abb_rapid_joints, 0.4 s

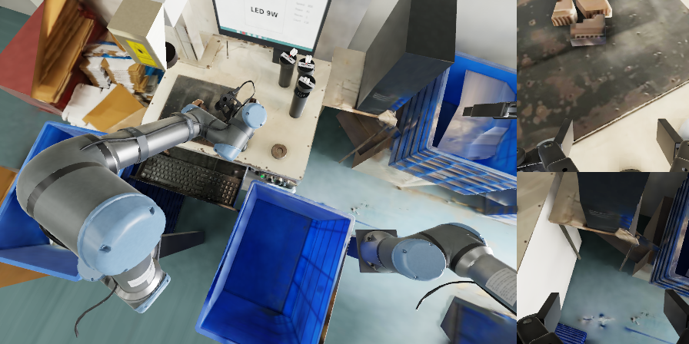R joints -73 -53 -113 -77 82 15, 366 -543 421, 48 -1 -88, -2 -100 1, 87. L joints -124 -121 -102 -40 125 -79, 537 138 59, 39 42 -82, 73 -69 0, 75. Camera 102 0 868, 24 0 -97, 0 -100 0
T_ROB_R: MoveAbsJ [-73.4,-52.8,-112.6,-77.2,81.6,14.7], vmax, fine, tool0;
T_ROB_R: g_MoveTo 87.2;
T_ROB_L: MoveAbsJ [-123.6,-121.3,-101.6,-40.5,124.5,-78.9], vmax, fine, tool0;
T_ROB_L: g_MoveTo 74.9;

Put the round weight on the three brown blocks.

T_ROB_R: g_MoveTo 87.3;
T_ROB_L: MoveAbsJ [-126.2,-121.6,-100.1,-43.1,124.7,-81.5], vmax, fine, tool0;
